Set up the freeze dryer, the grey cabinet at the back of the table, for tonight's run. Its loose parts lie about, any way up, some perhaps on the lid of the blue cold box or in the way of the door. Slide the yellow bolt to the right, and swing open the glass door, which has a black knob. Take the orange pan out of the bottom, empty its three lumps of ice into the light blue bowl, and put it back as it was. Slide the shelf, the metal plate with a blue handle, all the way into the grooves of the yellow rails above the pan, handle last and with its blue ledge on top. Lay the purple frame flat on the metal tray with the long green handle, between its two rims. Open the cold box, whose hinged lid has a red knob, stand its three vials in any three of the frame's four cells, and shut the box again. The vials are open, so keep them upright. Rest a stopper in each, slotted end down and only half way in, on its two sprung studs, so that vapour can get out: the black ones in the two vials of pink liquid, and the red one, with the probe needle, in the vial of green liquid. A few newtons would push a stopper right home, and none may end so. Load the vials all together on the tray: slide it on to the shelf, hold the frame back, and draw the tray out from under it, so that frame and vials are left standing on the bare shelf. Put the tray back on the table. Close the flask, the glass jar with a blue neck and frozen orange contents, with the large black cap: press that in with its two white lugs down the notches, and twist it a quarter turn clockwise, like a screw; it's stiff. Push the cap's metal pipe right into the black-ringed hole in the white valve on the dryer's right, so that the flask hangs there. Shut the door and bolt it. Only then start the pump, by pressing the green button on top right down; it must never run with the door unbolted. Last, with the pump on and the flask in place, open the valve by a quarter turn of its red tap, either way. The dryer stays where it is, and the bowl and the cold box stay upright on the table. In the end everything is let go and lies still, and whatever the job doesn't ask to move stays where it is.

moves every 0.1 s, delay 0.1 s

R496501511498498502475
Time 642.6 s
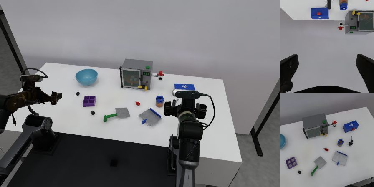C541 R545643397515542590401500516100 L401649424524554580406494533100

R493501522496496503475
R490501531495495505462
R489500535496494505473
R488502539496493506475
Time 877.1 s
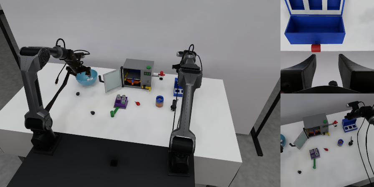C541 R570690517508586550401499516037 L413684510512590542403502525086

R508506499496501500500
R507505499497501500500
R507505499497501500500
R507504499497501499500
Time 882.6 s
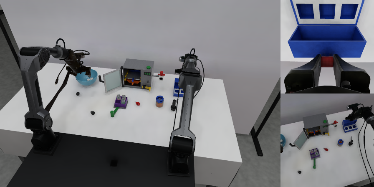C541 R574699516509590543402502518020 L413684510512590542403502525086

R500493497
R501497501
R502501504
R502504505
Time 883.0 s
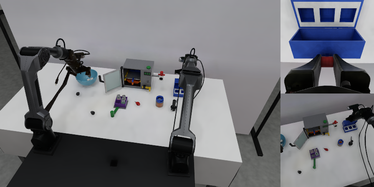C541 R574698515510590543402502518020 L413684510512590542403502525086

R501504502
R501505498
R500505493
R500505489
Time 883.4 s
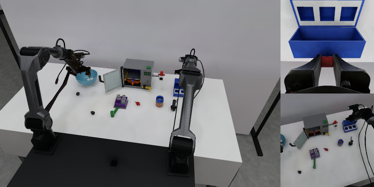C541 R574699515510589545402502518020 L413684510512590542403502525086

R499505484
R498505481
R498507477
R498508474
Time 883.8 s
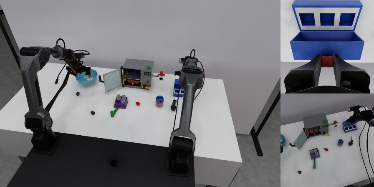C541 R573698510510588546402502518020 L413684510512590542403502525086

R497511474
R497514475
R498517477
R498520478
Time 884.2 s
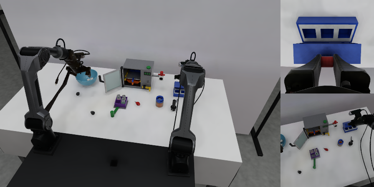C541 R572701503510588546402502518020 L413684510512590542403502525086

R499516485
R500517487
R500517489
R500516490500501500500
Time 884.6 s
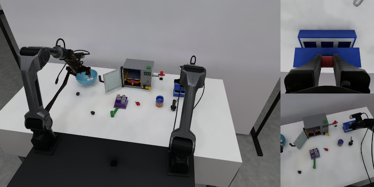C541 R571705498509589545401502517020 L413684510512590542403502525086

R500511494
R501509496
R501509496
R501511496
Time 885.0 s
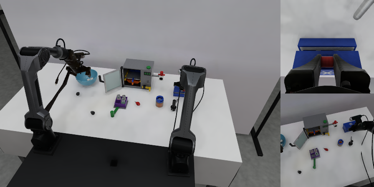C541 R571708496509589544402502517020 L413684510512590542403502525086

R501511496
R501512496
R501511496
R501508497
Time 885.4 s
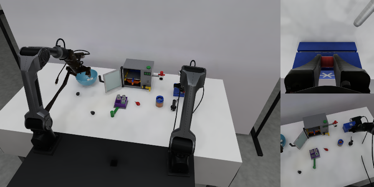C541 R571710495509589545402502517020 L413684510512590542403502525086

R501506498
R501504499
R501504499
R501504499
R501504499
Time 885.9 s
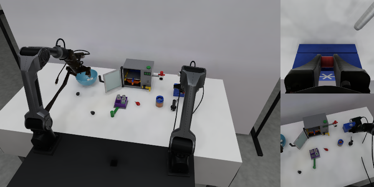C541 R571711495509589545402502517020 L413684510512590542403502525086

R501503499
R501502500
hold
hold
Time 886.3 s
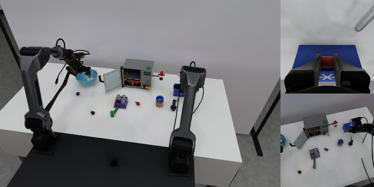C541 R571711495510589545402502518020 L413684510512590542403502525086

hold
hold
R501501499499500500522
R501501499499500500522
R501500499500500500513
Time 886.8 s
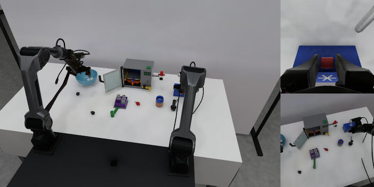C541 R571712495510589545402502518040 L413684510512590542403502525086

R500497500
R500497501
R500497501
R500497501
R500497501
R500497501
R500497501
R500498501
hold
